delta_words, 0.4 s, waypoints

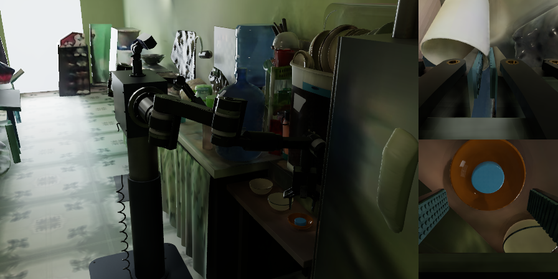R 384 825 1415, 5 98 21, -98 0 22, 82. L 32 721 2192, 59 74 -32, 39 8 92, 7. Camera 908, 0 34 94, 100 0 0

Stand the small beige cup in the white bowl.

R down 1 tipaway 0 open 2 L left 8 up 8 away 12 tipaway 0 close 7
